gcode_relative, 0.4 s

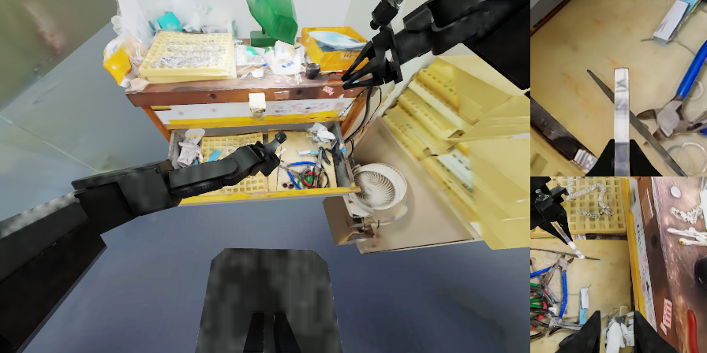R 610 -173 318, 20 67 -71, 96 1 28, 22. L 564 -4 73, 59 -46 -66, -73 -65 -21, 9. Base. Camera 219 21 505, 52 1 -85, 2 -100 0

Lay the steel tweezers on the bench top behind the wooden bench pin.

T1 G91 G1 X0.0 Y0.0 Z0.0 A0.0 B0.0 C0.0 S22.3
T2 G91 G1 X-6.8 Y5.5 Z26.0 A-0.3 B-0.5 C-0.1 S2.6
